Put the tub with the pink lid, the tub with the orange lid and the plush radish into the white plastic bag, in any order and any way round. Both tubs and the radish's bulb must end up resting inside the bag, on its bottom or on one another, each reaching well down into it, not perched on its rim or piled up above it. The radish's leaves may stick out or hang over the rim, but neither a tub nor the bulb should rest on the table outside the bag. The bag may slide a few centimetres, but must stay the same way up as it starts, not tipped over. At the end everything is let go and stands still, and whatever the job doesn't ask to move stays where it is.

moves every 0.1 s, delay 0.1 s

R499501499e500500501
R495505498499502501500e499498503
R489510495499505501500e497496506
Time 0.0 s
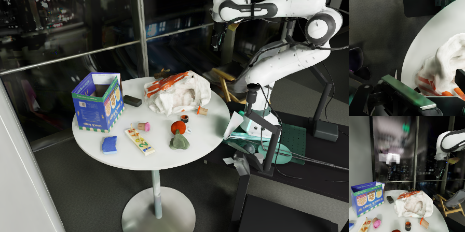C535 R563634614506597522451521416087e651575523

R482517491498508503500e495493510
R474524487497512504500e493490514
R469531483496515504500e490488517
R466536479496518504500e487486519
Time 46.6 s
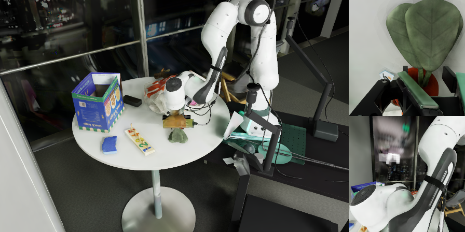C535 R503708526503593536400503503056e576566545

R501503500497499502500
R502502501
R502500502
R501498502
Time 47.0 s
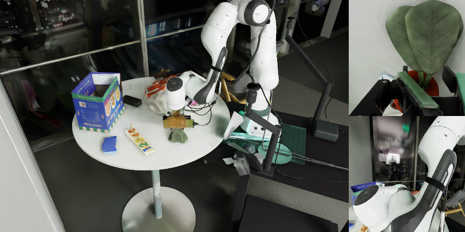C535 R503710526502594534400501502056e576565545

R501497501
R500496501
R500496500
R500497500
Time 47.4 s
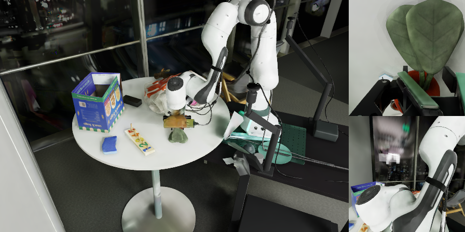C535 R503710526501594534400501502056e577565545

hold
hold
hold
hold
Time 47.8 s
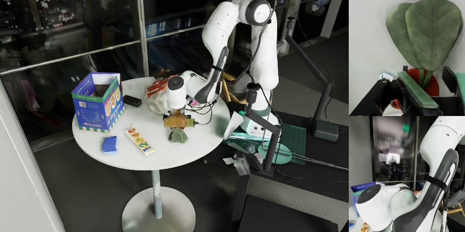C535 R503709526501594534400500502056e578565545

R501501499500500499460
R501501499500500499460
R501501499500500499460
R501500499500500499460
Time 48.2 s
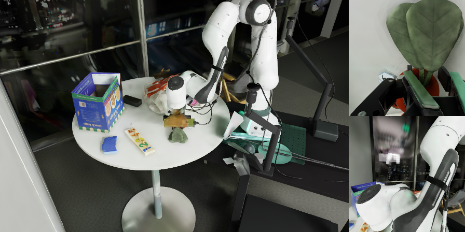C535 R503709526501594534400500501039e578565545

R501500499500501499466
R501500499500501499476
R501501500500501499482
R501501500500501499485
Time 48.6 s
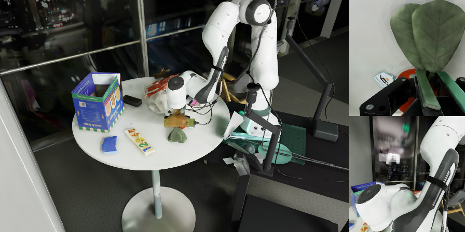C535 R503709526501594534400501501015e578565545

R501501500500501499485
R501485500499500500485
R501469500
R502458503497498501490
R502450507497496502490
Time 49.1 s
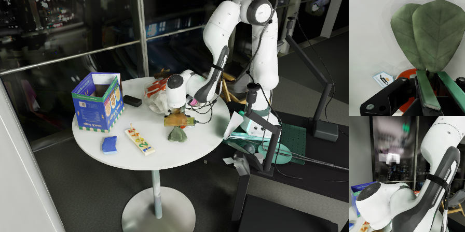C535 R503705525502595532400502501015e582564545

R506453513496495503490
R512459519496495503490
R518468524496494504490
R520474528496494504490
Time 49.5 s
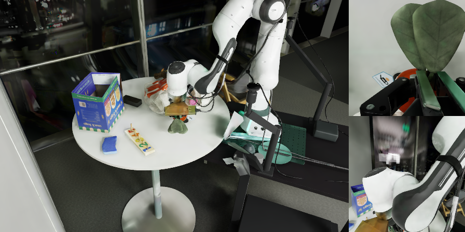C535 R504693527500596528400501496015e594560544

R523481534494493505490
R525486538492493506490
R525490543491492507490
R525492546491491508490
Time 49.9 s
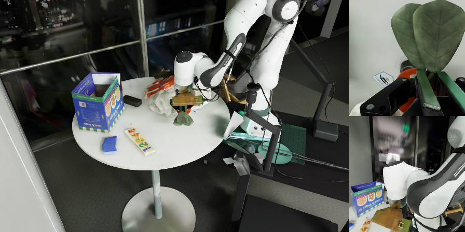C535 R510690535498597522400500491014e607558544

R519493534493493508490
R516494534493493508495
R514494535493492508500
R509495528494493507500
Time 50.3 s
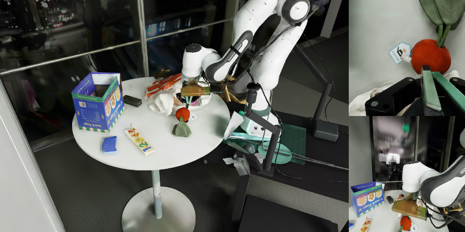C535 R516689547492599515401495484000e619559546

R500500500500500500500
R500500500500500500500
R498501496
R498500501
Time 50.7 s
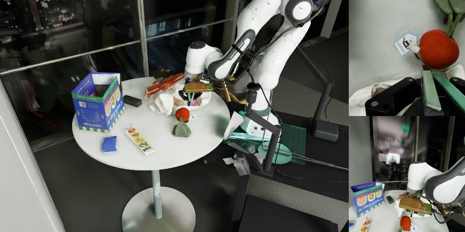C535 R518689551490599513402493480000e623559547

R498500502
R498500502
R494497497503508498540
R491493492507514496540
R487492489511519495540
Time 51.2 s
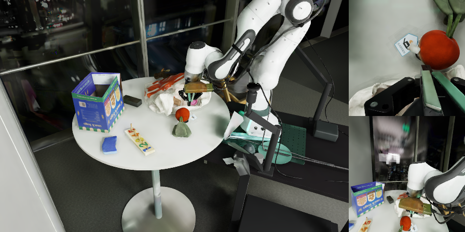C535 R518688551491599514402494483007e622559546

R483492488514521494540
R481495490515522495540
R479499492516523495540
R478502493516523496540
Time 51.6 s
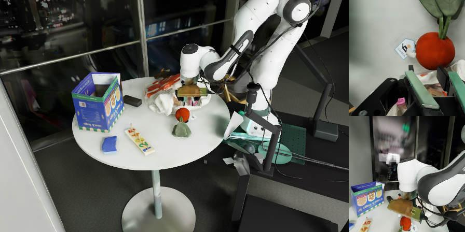C535 R517686546501597526400500503045e616559543

R478505492517523497538
R478507492516522498529
R478509492515520499519
R480508494513516500510
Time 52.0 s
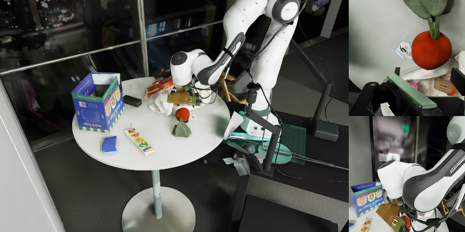C535 R514686543512590541404501527087e602559543

R481508496511512500500
R482507497510510500500
R483507497509509501500
R483507496509509501500
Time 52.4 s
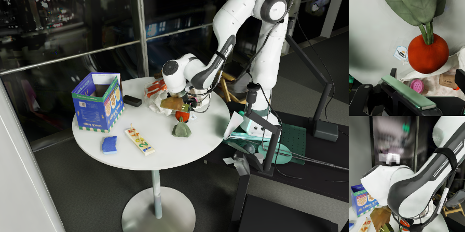C535 R512688542518587547407500536087e591560544

R485506495508508502500
R487504496506505502500
R488503497505503502500
R490500499504501502500
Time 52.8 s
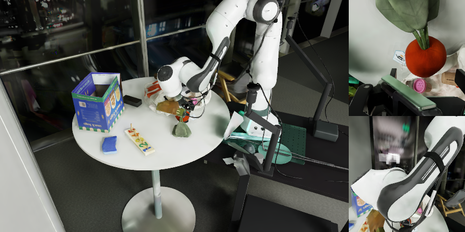C535 R510690541522584550410498543087e585562545

R491499500503500502500
R492499500503500502500
R492499500503500502500
R493500499
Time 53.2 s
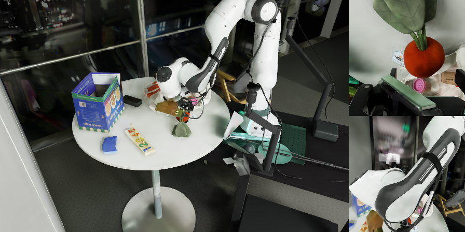C535 R509690541522583551410497544087e583563545

R495501499
R498501500
hold
hold
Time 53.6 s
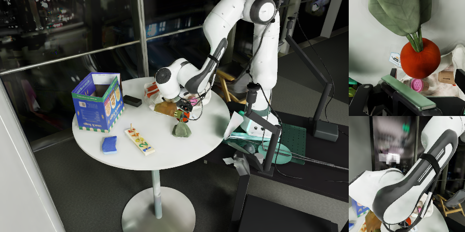C535 R508690540521583552410495544087e582563545

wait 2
R502505503
R503512505
R505518508
R507523510
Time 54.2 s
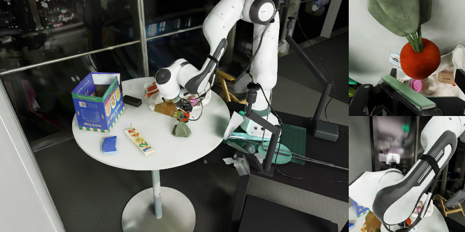C535 R508691541521582553410495544087e581564546

R507526512
R506527513
R504521510
R503519509
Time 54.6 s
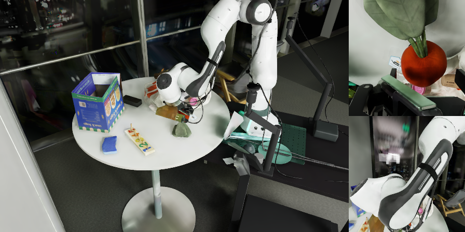C535 R510697544522581554410496544087e578565546

R503517508497499502500
R503516508497499502500
R503514507
R503513507
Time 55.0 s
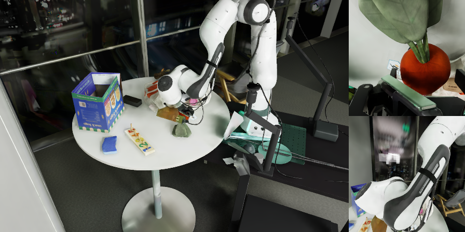C535 R510700546522582554410496543087e577565547

R503513506
R503514507
R503515507
R503514506
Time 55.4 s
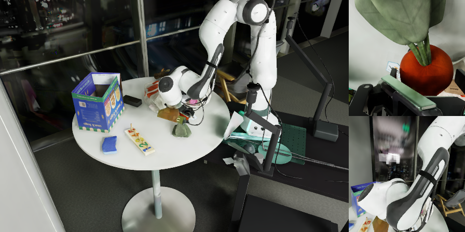C535 R511702547522582554410496543087e576565548

R502511504
R502509503e502499497
R501507502e503499496
R502506501
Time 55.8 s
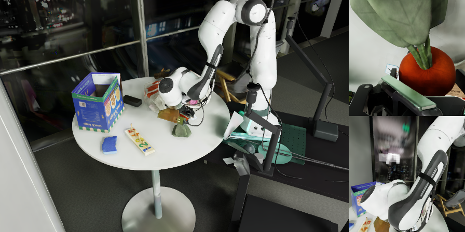C535 R511704548522582554410496544087e575566548

R503505499
R503503499
R503500500
R502498500
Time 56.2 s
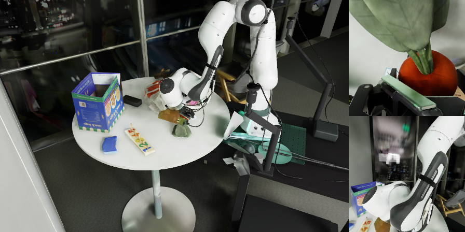C535 R511706548521583552410495543087e575566547

R502496500
R501496500
R501497500
R501498499
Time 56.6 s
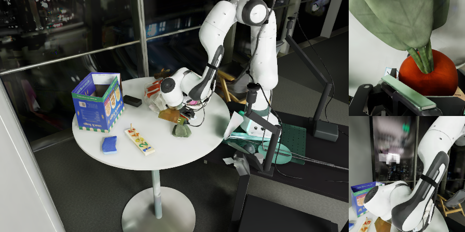C535 R511705549520583552410494543087e576565547

hold
hold
hold
hold
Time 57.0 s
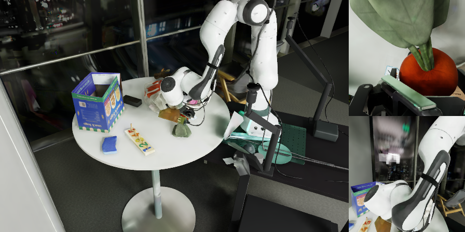C535 R511705548520583552410495543087e577565547

hold
R500501500501500499460
R500501500501500499460
R500501500501500499460
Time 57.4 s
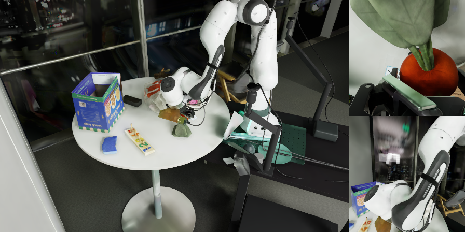C535 R511705548520583552410495543080e577565547

R500501500501501499460
R500501501501501499460
R500501501501501499460
R500501501501501499460
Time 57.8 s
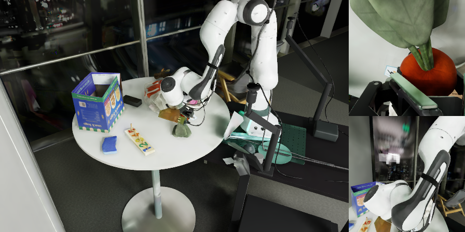C535 R511704548520583552410495543072e577565547

hold
hold
hold
hold
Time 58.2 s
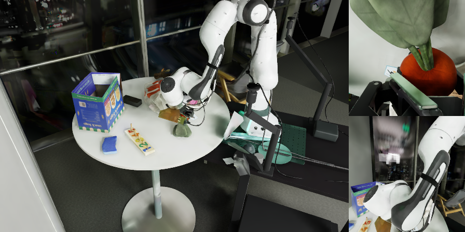C535 R512704549521583552410496543072e577565547

hold
hold
hold
hold
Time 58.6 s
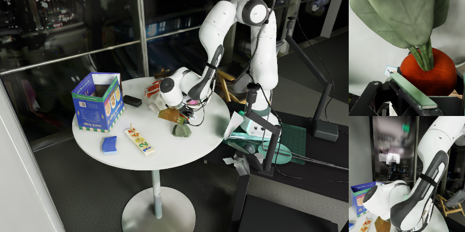C535 R511704549522582552410496544072e577565547

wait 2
R500496499499500501490
R501490499498499501490
R501485499496499503490
R502479500494498504490
R503474503493497506490
R506471506492496507490
R510471510492496507490
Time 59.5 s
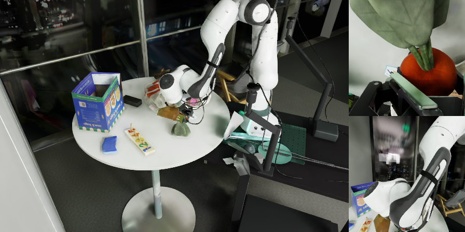C535 R511701547520585548411496545072e581564547

R512472511493496507490
R511478511495496506490
R509484509497496505490
R508489507498497503490
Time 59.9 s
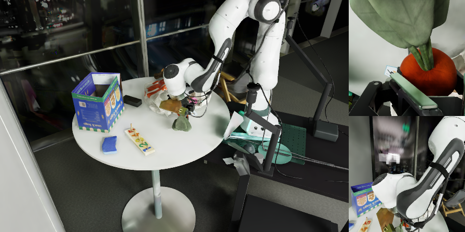C535 R512696548516588544410494544072e589561546

R506493505498497502490
R504494505498497502490
R503494504498497502490
R503493505498498502490
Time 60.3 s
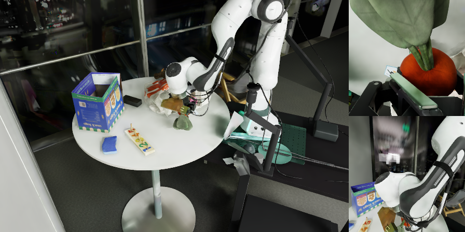C535 R513696549514589544410494543072e592560546

R503494504
R502496502
R501498501
hold
